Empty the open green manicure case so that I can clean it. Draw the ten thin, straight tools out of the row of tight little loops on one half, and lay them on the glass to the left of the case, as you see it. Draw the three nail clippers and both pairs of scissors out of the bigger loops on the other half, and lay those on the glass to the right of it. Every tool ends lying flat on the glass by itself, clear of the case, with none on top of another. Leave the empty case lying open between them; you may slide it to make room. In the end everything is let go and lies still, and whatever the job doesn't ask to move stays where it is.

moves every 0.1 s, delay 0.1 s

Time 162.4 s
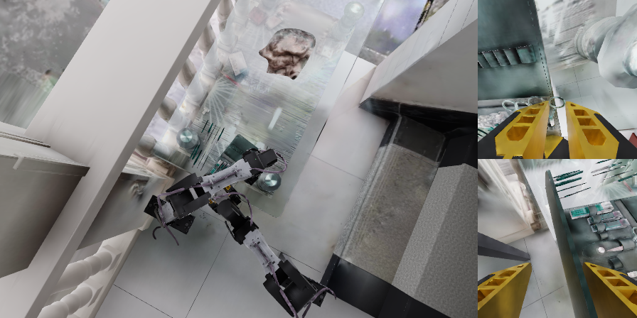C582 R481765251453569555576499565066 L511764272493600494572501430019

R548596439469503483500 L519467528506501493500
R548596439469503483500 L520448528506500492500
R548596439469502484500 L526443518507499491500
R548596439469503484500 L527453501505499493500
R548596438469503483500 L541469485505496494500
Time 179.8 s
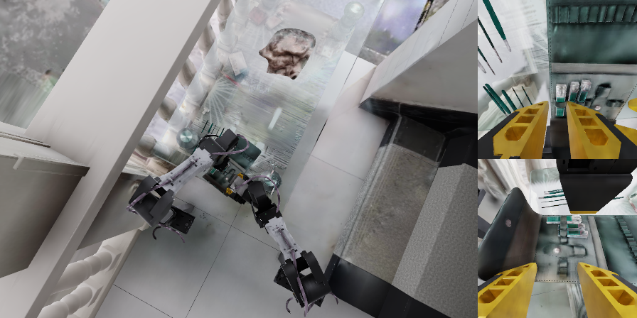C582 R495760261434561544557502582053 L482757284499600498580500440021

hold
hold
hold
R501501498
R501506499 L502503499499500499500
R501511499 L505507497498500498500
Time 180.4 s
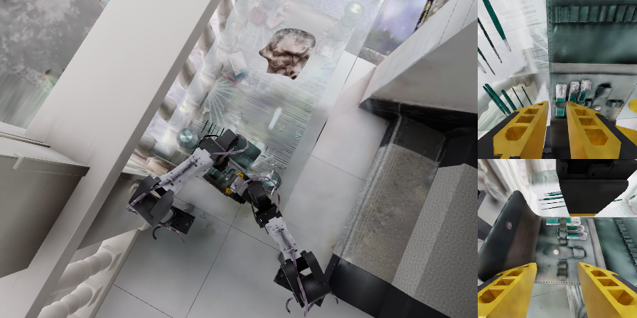C582 R495759262434559545557501582053 L482757284499600498580500440021

R502518498 L504512497
R503526496497501498500 L502516496
R505530492495501497500 L499517495497500501500
R507531490493501496500 L497518493495500502500
R508530489493502496500 L498513494496500502500
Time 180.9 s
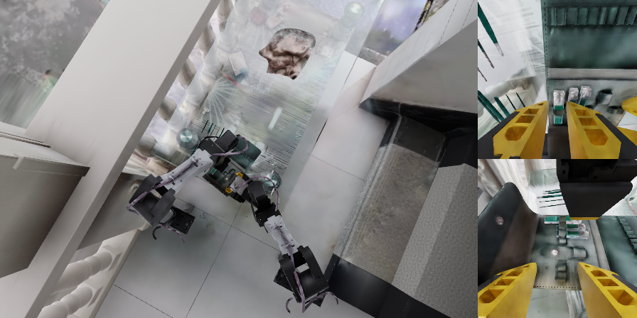C582 R494763263433559546557501582053 L483760284502600499580498440021

R509528489493502495500 L499509496497500502500
R509528489493502495500 L497506500499500503500
R509527489493502495500 L494506503501500505500
R512534485491502494500 L493506504502500506500
R515541481489502492500 L491506506503500506500
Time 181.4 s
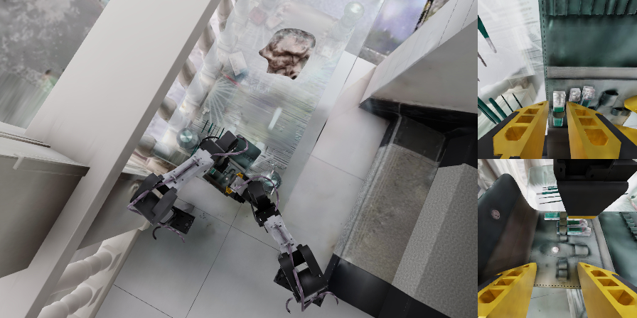C582 R495764262433559545557501582053 L482761284500600498580498440021

R520553473486503490500 L493509501500500505500
R525565466482504487500 L493512497498500505500
R530575460479504485500 L491515494496500506500
R534585454476505483500 L490518491494500506500
R539596447473505480500 L490518491495500506500
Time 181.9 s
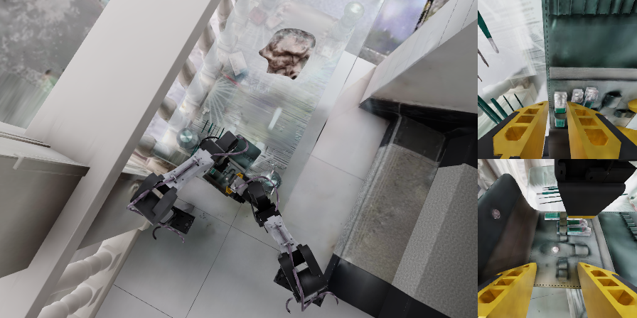C582 R495764262433559546557500582053 L482762284500600499580499440021

R544607440469506478500 L490517491495500506500
R546613436467506476500 L490517491495500506500
R549616433466507475500 L490517491495500506500
R549613434467506476500 L490517491495500506500
R548613434467506476500 L490517491495500506500
R548613433467506476500 L490517491495500506500
R548612434467506476500 L490517491495500506500
R548612433467506476500 L490517491495500506500
R549612434467506476500 L490517491495500506500
R548612434467506476500 L490517491495500506500
R548612434467506476500 L490517491495500506500
R548613434467507476500 L490513494496499505500
R548612434467507476500 L491510497497498503500
R548612434467506476500 L491510497497498503494
R549613433467506476500 L491511497497499503494
R548612434467506476500 L490510498497499504490
R548612434467506476500 L489510498498499505491
R548612434467506476500 L488510499499499506492
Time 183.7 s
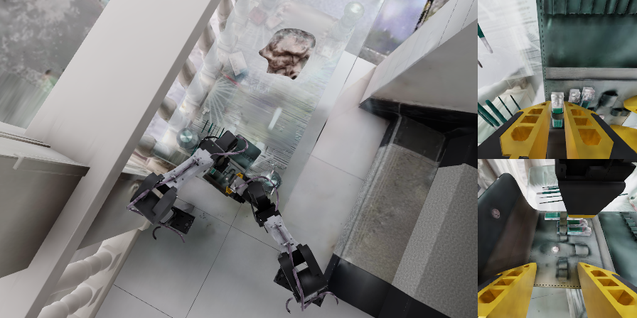C582 R495764262433559546557500582053 L482762283502600497580496440014

R548612434467506476500 L488510499499499506495
R548612434467507476500 L488510499499498506495
R548612434467507476500 L488511499499498506504
R549612434467506476500 L488511499499498506500
R549612434467506476500 L488510499499498506500
R548612434467506476500 L488510499499498506500
R548612434467507476500 L488511499499498506500
R548612434467507476500 L488510499499498506500
R549612434467506476500 L488510499499498506500
R548612434467506476500 L488510499499498506500
R548612434467506476500 L492507503500498505500
R548612434467507476500 L495505507502498504500
R548612434467507476500 L500500514504498502500
R549612434467506476500 L505495520507498500500
R548612434467506476500 L510490527509499498500
R548612434467506476500 L515485533512498496500
R548612434467507476500 L520484540512498496500
R548612434467507476500 L525484546512498496500
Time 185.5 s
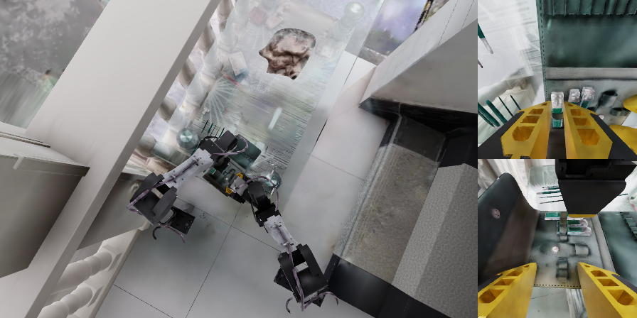C582 R495764262433559546557500582053 L483762283502600497580496440013

R549612434467506476500 L528484550512498496500
R549613433467506476500 L520488540509499498500
R548613433467506476500 L510493525505499500500
R548613433467507476500 L505497515503500501500
R549612433467507476500 L503499510
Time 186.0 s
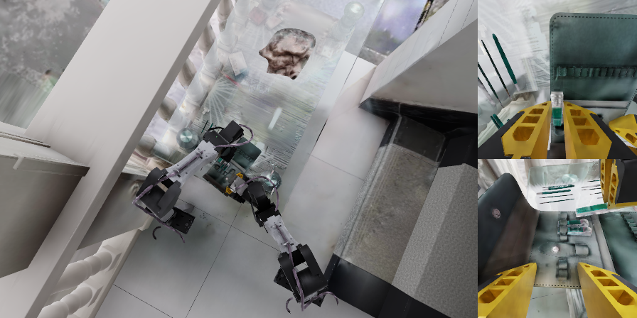C582 R495764262433559546557500582053 L490758296507600506580498440012

R549612433467506476500 L503499509
R549613433467506476500 L503498509
R549613433467506476500 L503498509
R549613433467507476500 L503498509
R549613433467507476500 L503498508
R549613433467506476500 L503498508
R549613433467506476500 L501499506
R549613433467506476500 L501499506
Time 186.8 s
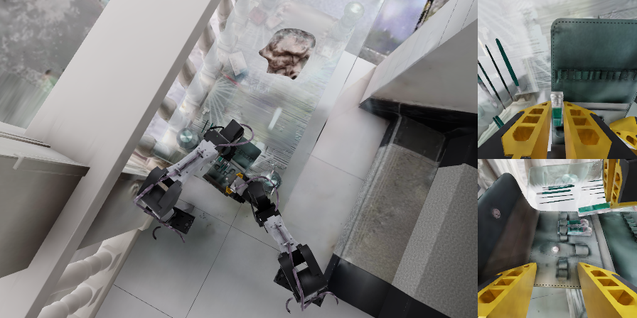C582 R495764262433559546557500582053 L490758297507599507580499440012

R549612433467507476500 L501499505
R549612433467507476500 L501499505
R549613433467507476500 L502499505
R549612433467506476500 L502499505
R549613433467507476500 L502499505
R548612433467506476500 L502499505
R549613433467506476500 L501499505
R549612433467507476500 L501499503
R549612433467507476500
R549613433467506476500
R549613433467507476500
R549613433467507476500
R549613433467507476500
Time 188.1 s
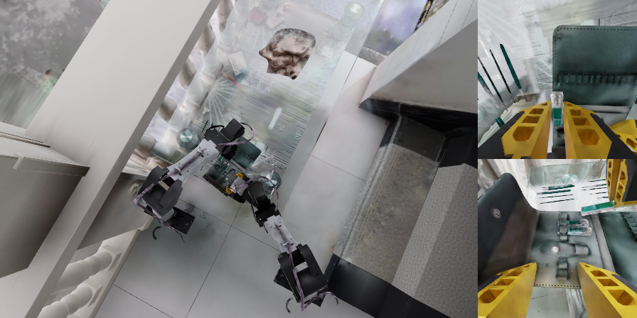C582 R495764262433559546557500582053 L491758298507599508580499440012

R549613433467507476500
R549613433467506476500
R549613433467506476500
R549612433467507476500 L500491500
R549612433467507476500 L500482500
R549613433467507476500 L505469501
R549613433467507476500 L510459501
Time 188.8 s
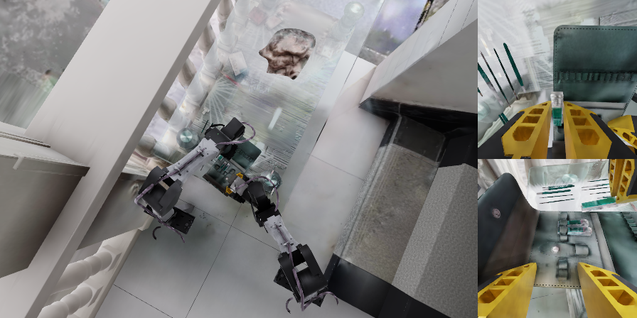C582 R495764262433559546557500582053 L491756298506600507580500440012

R549612433467506476500 L529465500503500497500
R549612433467507476500 L546476499503499497500
R549612433467507476500 L566490492
R549613433467507476500 L576502487499499500500
R549613433467506476500 L578505487
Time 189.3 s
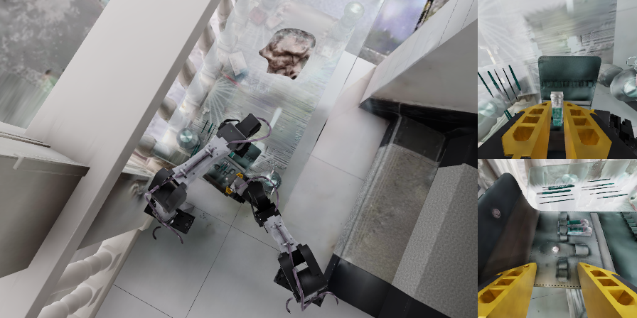C582 R495764262433559546557500582053 L507744299507599508579500438012

R549613433467507476500 L577502489501497499500
R549612433467507476500 L561507492501496498500
R549613433467507476500 L547514495502496498500
R549613433467506476500 L524528496500496500500
R549613433467506476500 L511538497
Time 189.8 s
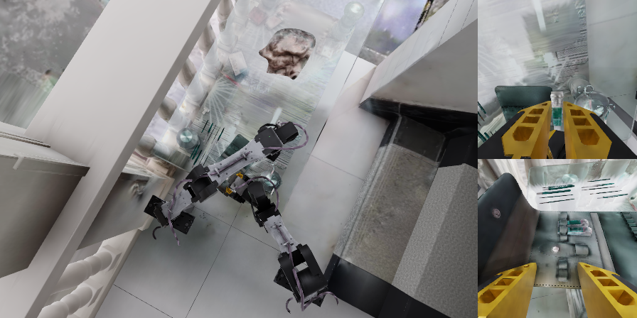C582 R495764262433559546557500582053 L534748296508599509579499438012

R549613433467507476500 L503537496
R549612433467507476500 L496536492499499503500
R549613433467507476500 L495531491498500503500
R549612433467507476500 L496528491498500503500
R549613433467507476500 L496524491498500503500
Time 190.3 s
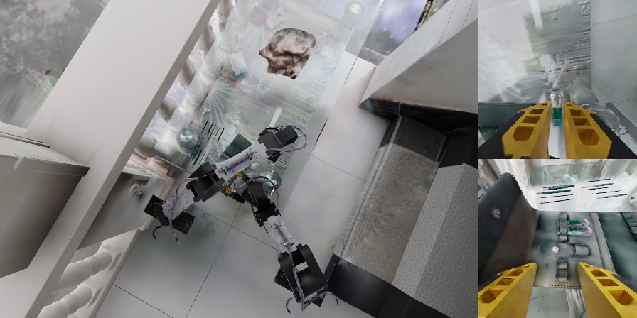C582 R495764262433559546557500582053 L535759297508599509580499440012

R549613433467507476500 L495525490498500504500
R549613433467507476500 L494523490497500504500
R549613433467507476500 L494521489497500504500
R549613433467507476500 L494520489497500505500
R549613433467507476500 L493519489497500505500
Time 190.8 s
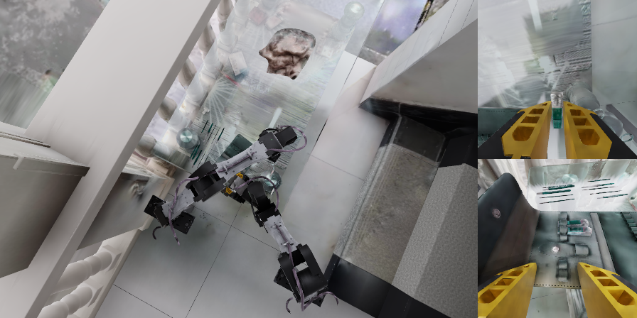C582 R495764262433559546557500582053 L536761297509599510580499440013

R549613433467507476500 L494519489497500505500
R549613433467506476500 L494519489497500505500
R549613433467507476500 L494519489497500505500
R549612433467507476500 L494519489497500505500
R549613433467507476500 L494519489497500504500
R549613433467507476500 L494518490497500504500
R549613433467507476500 L496515492498500503500
R549613433467507476500 L496513494498500503500
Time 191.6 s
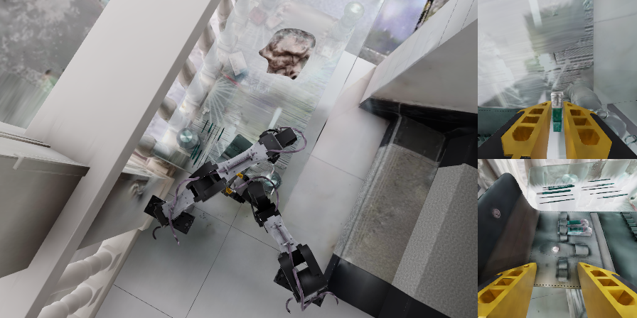C582 R495764262433559546557500582053 L535763296507599509580500440013

R549613433467507476500 L496513493498500503500
R549613433467507476500 L497513494498500503514
R549613433467507476500 L497513494498500503509
R549613433467507476500 L497513493498500502500
R549612433467507476500 L498506494
